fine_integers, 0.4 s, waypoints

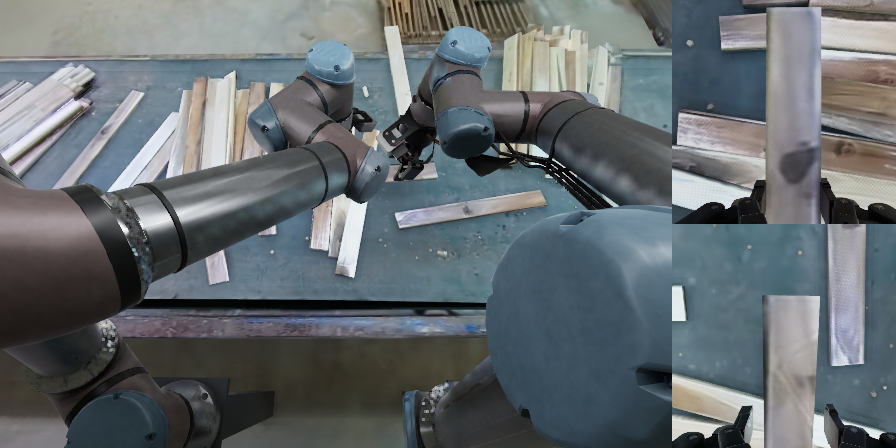R 529 -133 124, -1 20 -98, -100 -9 -1, 60. L 514 13 106, -1 -1 -100, 100 9 -1, 45. Camera 71 -3 767, 43 1 -90, 1 -100 -1
52854,-13280,12432,-22093,20215,2151,6004,51436,1258,10650,-21139,-23223,133,4537

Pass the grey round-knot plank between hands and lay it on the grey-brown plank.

52891,-13294,10420,-22097,20235,2132,6016,51436,1258,10650,-21130,-23221,128,515
